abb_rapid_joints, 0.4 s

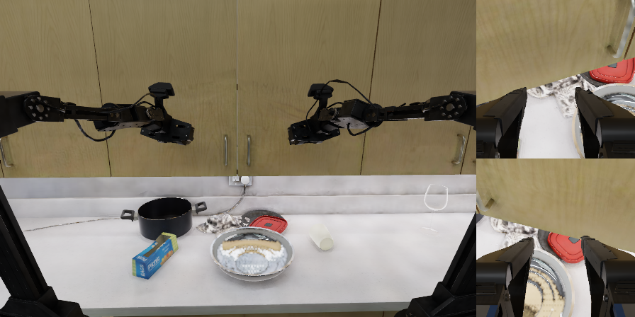R joints 11 -11 17 21 17 -26, 484 -179 479, 88 27 -40, 31 -95 3, 37. L joints -12 -13 18 -19 17 24, 478 177 483, 88 -28 -40, -32 -95 -5, 37. Camera -315 17 628, 97 -1 -25, -1 -100 0
T_ROB_R: MoveAbsJ [11.0,-10.5,17.5,21.2,16.9,-25.6], vmax, fine, tool0;
T_ROB_R: g_MoveTo 37.2;
T_ROB_L: MoveAbsJ [-12.0,-12.6,17.7,-19.0,16.5,24.1], vmax, fine, tool0;
T_ROB_L: g_MoveTo 37.2;

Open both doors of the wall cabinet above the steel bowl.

T_ROB_R: MoveAbsJ [16.8,5.5,-2.4,29.2,30.2,-34.6], vmax, fine, tool0;
T_ROB_R: g_MoveTo 36.6;
T_ROB_L: MoveAbsJ [-17.4,3.2,-2.2,-26.2,29.3,31.9], vmax, fine, tool0;
T_ROB_L: g_MoveTo 35.9;
